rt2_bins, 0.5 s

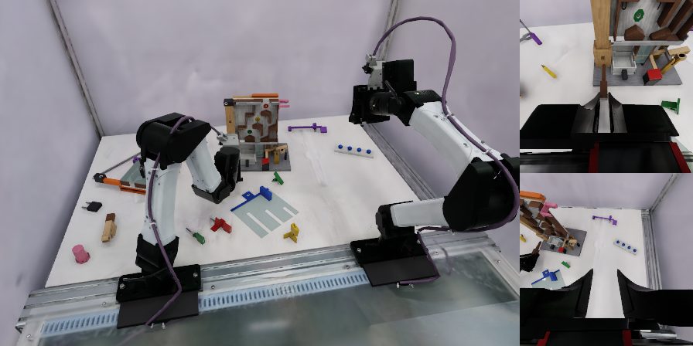R 287 -293 271, 90 4 -44, 4 -100 0, 48. L 382 87 52, 95 -16 -25, -16 -99 1, 14. Camera -472 137 727, 76 -14 -63, -17 -98 0

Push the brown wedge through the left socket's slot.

0 128 128 128 128 128 128 117 129 128 128 128 128 128 255
